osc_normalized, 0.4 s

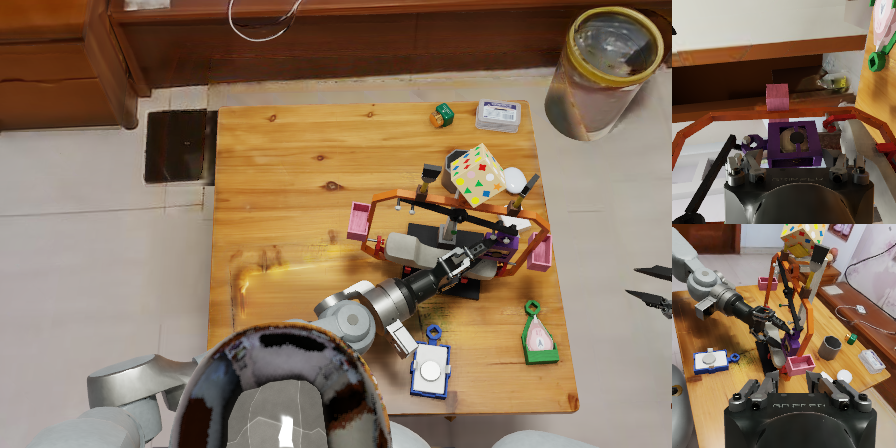R 328 -471 319, 47 63 -61, 87 -44 21, 32. L 454 -296 155, 51 -85 -6, 4 10 -99, 72. Camera -64 -32 1318, 44 0 -90, 0 -100 0

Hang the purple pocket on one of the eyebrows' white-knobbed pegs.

[-0.017, 0.148, -0.139, -0.016, 0.119, -0.188, -0.66, -0.103, 0.190, 0.023, -0.014, 0.024, 0.000, -0.43]
